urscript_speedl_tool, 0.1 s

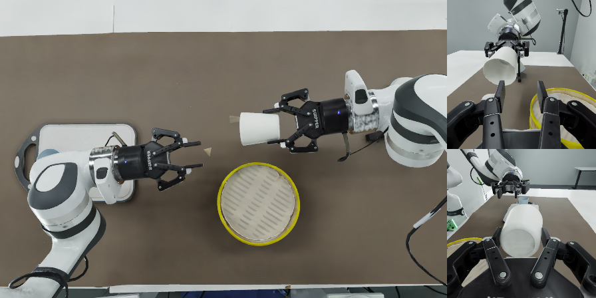R 90 640 113, -97 21 -13, -13 1 99, 67. L -68 628 50, 99 1 12, 12 0 -99, 45. Camera 896, -2 99 10, 100 2 0

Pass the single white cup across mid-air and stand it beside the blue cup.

speedl(in_tool([0.012, -0.017, 0.071, 0.00, 0.25, 0.03]), a=5) # right
rq_move(178) # right
speedl(in_tool([0.002, -0.002, -0.007, 0.00, 0.00, 0.00]), a=5) # left
rq_move(125) # left
